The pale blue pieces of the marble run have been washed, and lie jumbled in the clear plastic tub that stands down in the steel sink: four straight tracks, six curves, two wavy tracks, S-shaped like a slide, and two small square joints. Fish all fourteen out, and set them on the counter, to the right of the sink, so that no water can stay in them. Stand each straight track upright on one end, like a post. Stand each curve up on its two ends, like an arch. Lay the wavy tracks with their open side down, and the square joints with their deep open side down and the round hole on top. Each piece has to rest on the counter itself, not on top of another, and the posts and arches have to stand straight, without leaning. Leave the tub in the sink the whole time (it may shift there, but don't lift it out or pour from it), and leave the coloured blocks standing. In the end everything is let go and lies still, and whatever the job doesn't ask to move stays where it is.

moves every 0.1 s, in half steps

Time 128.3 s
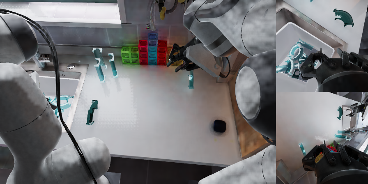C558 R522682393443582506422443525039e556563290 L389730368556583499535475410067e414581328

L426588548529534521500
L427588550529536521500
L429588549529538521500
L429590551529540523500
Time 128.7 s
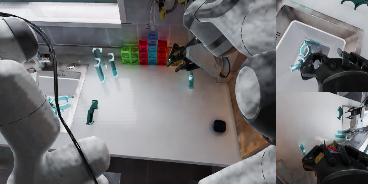C558 R522682393443582506422443525039e556563290 L379738375547588502521491403067e410587333

L431588550527544523500
L433588550525546522500
L437584549524550520500
L438582546522552519500
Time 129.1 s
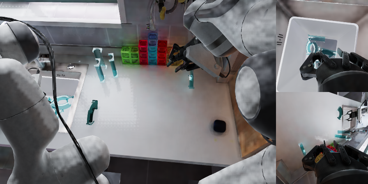C558 R522682393443582506422443525039e556563290 L370746382539592505501505400067e407593338

L443578543519556517500
L446576538517558518500
L453570534513560517500
L457568533513560515500
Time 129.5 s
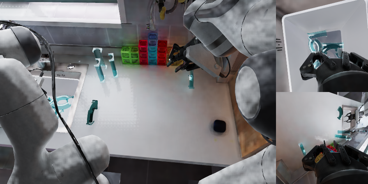C558 R522682393443582506422443525039e556563290 L363752388533595503474512404067e404600341

L462562529510560512500
L466560528507560510500
L472556525507558509500
L477552521505556505500
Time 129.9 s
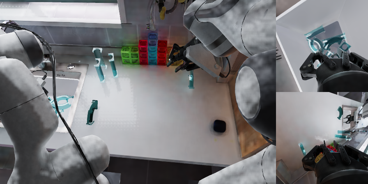C558 R522682393443582506422443525039e556563290 L359756393528596499449514415067e403605344

L484548517503552503500
L487546514502550499500
L495540505499536498500
L497536505499538496500
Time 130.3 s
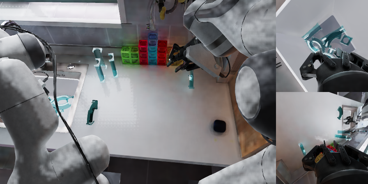C558 R522682393443582506422443525039e556563290 L356758396525597495433514427067e402609346

L499536504499542496500
L500534508498550494500
L503534510498554492500
L504534507496542493500
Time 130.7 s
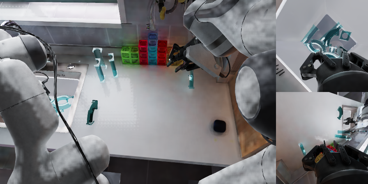C558 R522682393443582506422443525039e556563290 L356759397525596490420514441067e401611347

L505534503496528495500
L505534496496518495500
L509532493499514496500
L508530492499512496500
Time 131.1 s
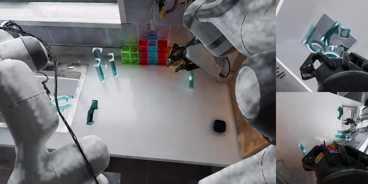C558 R522682393443582506422443525039e556563290 L355760398525596488417515446067e401614347

L510528491499510496500
L509524493497508497500
L505518496
L502508499
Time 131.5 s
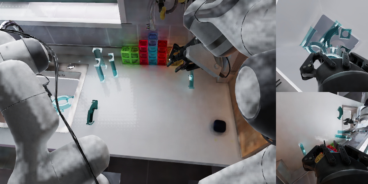C558 R522682393443582506422443525039e556563290 L356763397526596486415515449067e401616348

hold
L500496500
L500494500
L499496498
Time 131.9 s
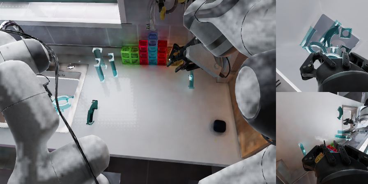C558 R522682393443582506422443525039e556563290 L356763398526596486415515450067e401617348

L501496498
L501496498
L501496498
L501496496
L499496496
L499496496
L512506482501498502500
L522518469
L528528465
L527534470502498506500
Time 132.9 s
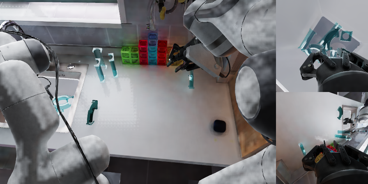C558 R522682393443582506422443525039e556563290 L358766394526595484415515450067e401617349

L522534481504498505500
L517534493505498505500
L512532499507498504500
L509534504507496502500
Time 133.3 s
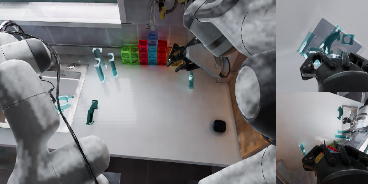C558 R522682393443582506421443525039e556563290 L361769391525595483415513450067e402617349

L507534504507496502500
L506534507507498502500
L505534509507498502500
L505534509507498502500
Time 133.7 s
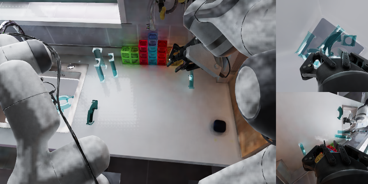C558 R522682393443582506421443525039e556563290 L362772390525595483415513449067e402618350

L503534510507498502500
L503534512509498502500
L502530514509498502500
L500524515509498502500
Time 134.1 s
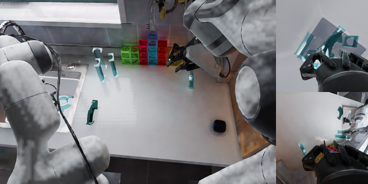C558 R522682393443582506422443525039e556563290 L363774389525595482415513450067e402619350

L498520515509498502500
L498518515509498502500
L498516515509498502500
L498516515509498502500
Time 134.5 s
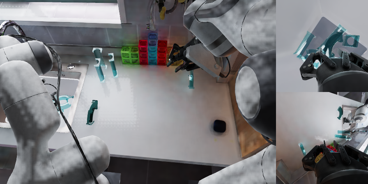C558 R522682393443582506421443525039e556563290 L363774390524596484415513450067e401620350

L499516511506498500460
L498512507504498501460
L497506503502498499460
L497502503502500499460
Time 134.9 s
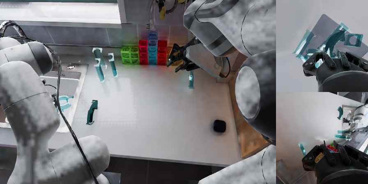C558 R522682393443582506421443525039e556563290 L363776391524596486415514449041e401621350

L497498503500500500460
L499498502500500500461
L499498502500500500461
L499498502500500500461
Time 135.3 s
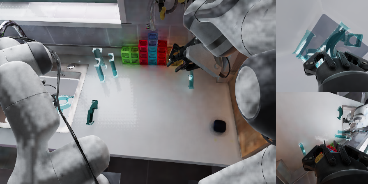C558 R522682393443582506421443525039e556563290 L362776391524596486415514449038e401621350

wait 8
R488506493497500497504 L508480500
R475510486496498495500 L516462498
R457516481495496495500 L531436498501500502490
R446520478496496495500 L545412496501500504490
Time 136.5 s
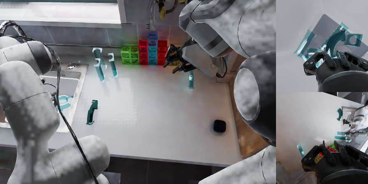C558 R517682392443582503421444525043e555563290 L363774392524596487415514450038e402619350

R448522479496498495500 L552402492502498506490
R442526477497498497500 L570404489509494516490
R435528475 L583414485516492529490
R451522481 L572436476513492525490
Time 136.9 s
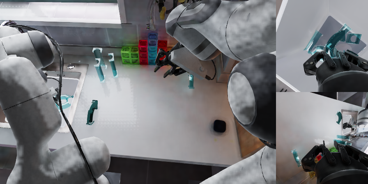C558 R508685388444583499419446523043e553563291 L369764396517598494414511450038e408608349

R450520483500502500500 L582434467510492522490
R450518483 L580426465509492518490
R452516484500502500500 L570424468511492516490
R450518483 L569410464506494507490
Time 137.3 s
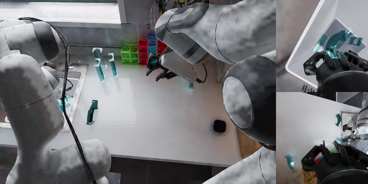C558 R500687385445583497418447523043e551564292 L379757396508600500414507450038e416598346

R447518482 L565398459499496498490
R445518482501504502500 L561390458495496491490
R461516486 L547408460495496491490
R463516486501504502500 L545406454490498486490
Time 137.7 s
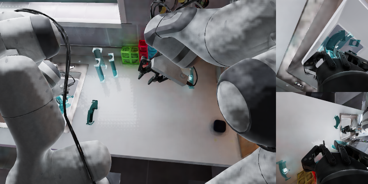C558 R492688383445583496418447522043e549564292 L385746395511599501414510450038e420589340

R461516486 L548406449486500481490
R454516484501502502500 L551398446483502478490
R463514487 L541416453487502483490
R459514487 L549416453484502482490
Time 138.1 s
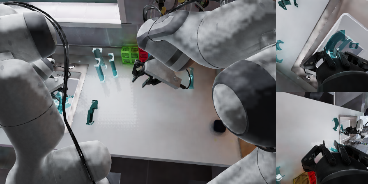C558 R486690380444583495418446521043e548564293 L390735392522598496414517452038e422582334

R457514489500504500500 L561418450484502480490
R449516487 L571414449481502478490
R460514492 L556430455486500485490
R452514491501504502500 L560432456484500486490
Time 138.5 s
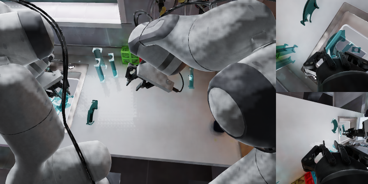C558 R480691377445583494418447521043e546565294 L398725390532594490415524453038e424577328

R445514490499502502500 L571434455484500486490
R446514492 L571440455484500486490
R437516491 L575442458484500488490
R428518489501504502500 L582442458482500488490
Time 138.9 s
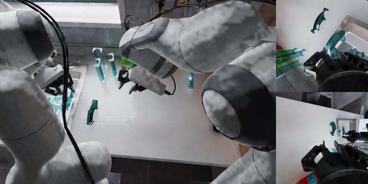C558 R472693374444583492418447520043e543566295 L407718387539591485417528452038e426575325

R428518487501502502500 L590444458482498488490
R430518488 L594446459482498488490
R442516493 L598450458482498488490
R451514497499504502500 L599454460482498488490
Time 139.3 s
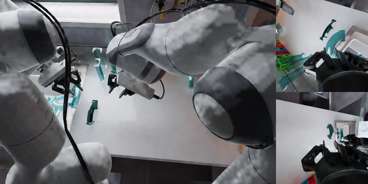C558 R462695371444582490418447519043e540567297 L419712385545587478418530451038e428572322

R463512500 L601458461485496490490
R468510503 L602460465485496490490
R472510504 L604462465485496490490
R474508503 L602462465485494490490
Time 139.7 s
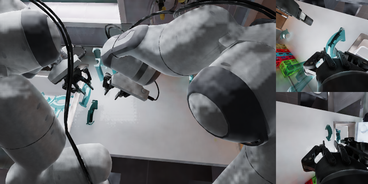C558 R457695370444582489418446519043e538568298 L433708384550582473420532450038e431571321

R476508503 L602466465482494488490
R478508502 L602468465482494488490
R480508502 L600478466479492485490
R480508502501504502500 L599486468477490484490
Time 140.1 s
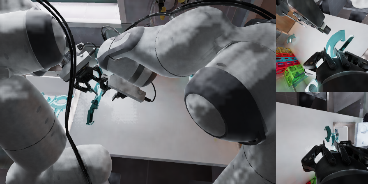C558 R454696369444582489418446519043e537568299 L447705382556576468423535447038e433571321

R485506504 L563516472475486484490
R490506507 L526544480473482485490
R494504508 L490562486476482488490
R496504507501506502500 L471562494478484489490
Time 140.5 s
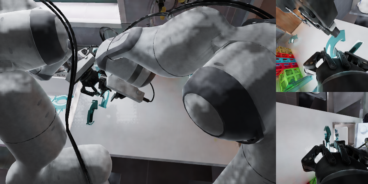C558 R453696368444582489418446519043e537568299 L451710380563569466429534438038e432574326

R496504507501506502500 L474544497483488492490
R496504507501506502500 L475534501487492491490
R497504505 L482524501490494493490
R497502503 L487516499492496494490
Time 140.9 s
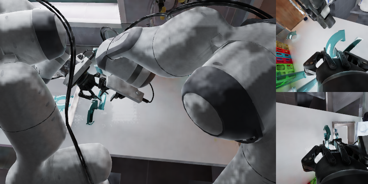C558 R453697369443582490419446521043e536569300 L447716381567566465433533433038e429579332

R499502502 L498502501492496494490
L506490500492496494490
L508484498493496496490
L509482495493498498490
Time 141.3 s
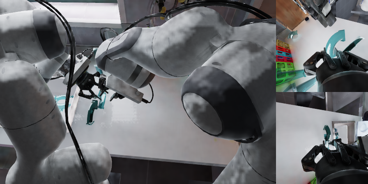C558 R453697369443582490419446522043e536569300 L447716382568564465434533432038e428580334

L510480493493498498490
L514478492493498498490
L516476491494496500490
L516476489494496500490
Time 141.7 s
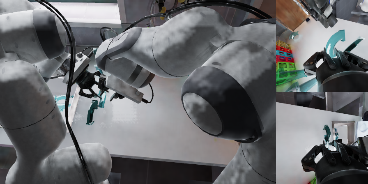C558 R453697369443582490419446522043e536569300 L448715383569563465435534432038e428580334

L513478488494498502490
L513480488494498502490
L511480487494498502490
L511482487494498502490
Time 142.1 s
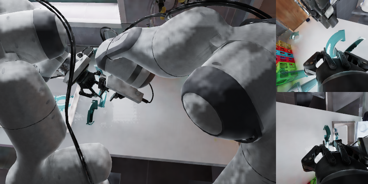C558 R453697369443582490419446521043e536569300 L448715383569563465435534432038e428580333

L511482487494498502490
L509484487494498502490
L505490488
L501496487
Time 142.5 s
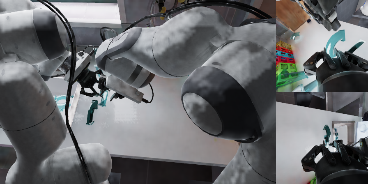C558 R453697369443582490419446521043e536569300 L450713382569563464435533431038e429579333

L497500490
L496502493
L497502497
hold
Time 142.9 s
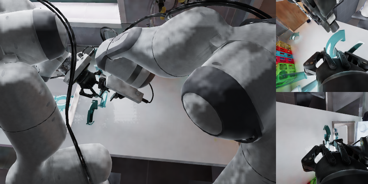C558 R453697369443582490419446521043e536569300 L450712381569562464436532430038e429579332

hold
hold
R494514500505488496500
R487528497508476492500
R481538497508478492500
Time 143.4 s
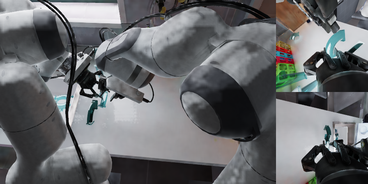C558 R452698369444582489417446516043e535569301 L450712381569562464436532430038e429579332

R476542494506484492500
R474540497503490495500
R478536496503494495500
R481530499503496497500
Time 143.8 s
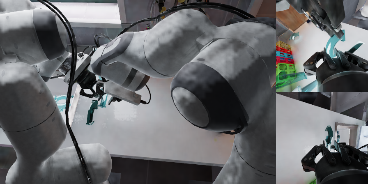C558 R450704368446583488416447512043e533572304 L450712381569562464436532430038e429579332

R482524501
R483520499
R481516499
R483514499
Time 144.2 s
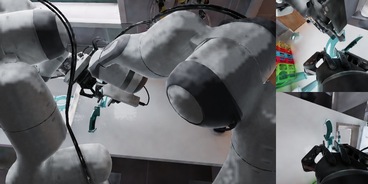C558 R448707368447584488415448510043e531573306 L450712381569562464436532430038e429579332

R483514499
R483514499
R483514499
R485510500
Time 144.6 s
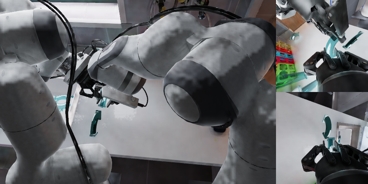C558 R447709368447584488415448510043e530574308 L450712381569563464435532431038e429579332

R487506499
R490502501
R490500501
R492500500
